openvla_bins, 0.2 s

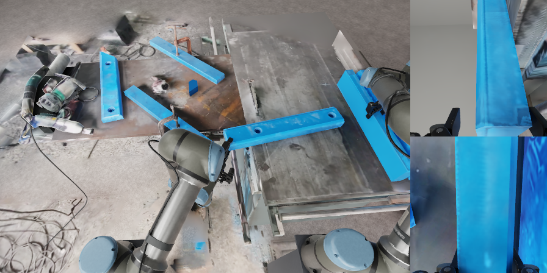R 820 -100 1143, 1 56 83, 100 -7 3, 50. L 123 33 1137, 51 -72 47, 2 56 83, 74. Camera 995, -1 -56 -83

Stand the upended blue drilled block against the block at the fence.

128 129 130 128 128 128 28 129 127 129 128 128 128 217
